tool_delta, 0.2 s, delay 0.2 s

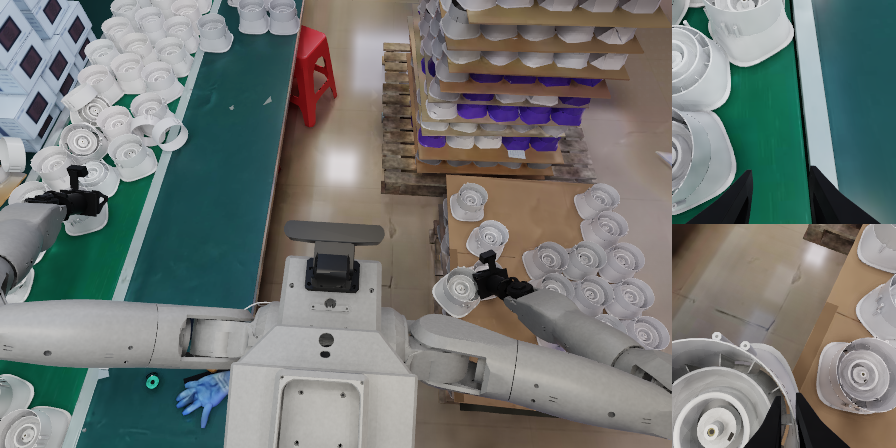R 459 1213 486, -25 76 60, 93 1 37, 9. L -700 1029 655, 10 76 65, 99 -1 -13, 35. Camera 1496, 1 87 49, 100 -1 0

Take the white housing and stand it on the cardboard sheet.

R443542475491499511491 L485438499512499486501
